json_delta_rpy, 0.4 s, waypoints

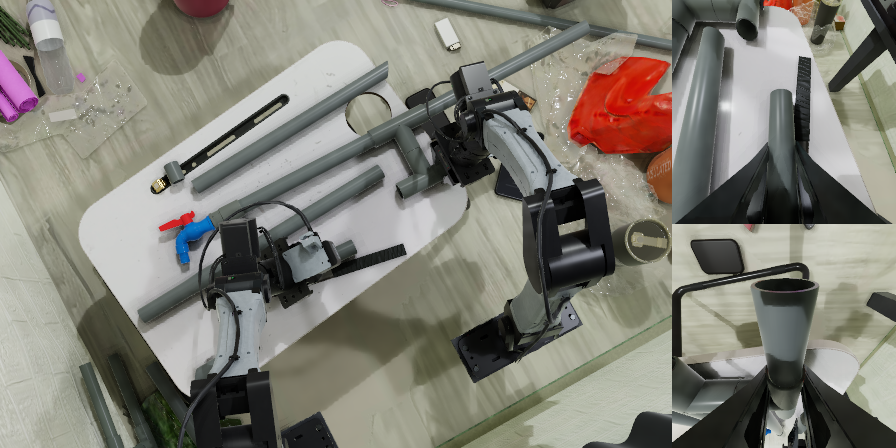R 302 -254 18, -1 26 -96, -100 1 1, 33. L 258 12 21, -7 -69 -72, -100 3 6, 25. Camera 151 42 1285, 12 -7 -99, -46 -89 0

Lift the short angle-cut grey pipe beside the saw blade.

{"right": {"position": {"x": -0.2, "y": 0.0, "z": 0.0}, "rotation": {"roll": 0.0, "pitch": 0.0, "yaw": 0.1}, "grip": 0.00}, "left": {"position": {"x": 44.2, "y": -86.7, "z": 35.2}, "rotation": {"roll": 24.8, "pitch": -4.4, "yaw": 0.9}, "grip": 0.00}}
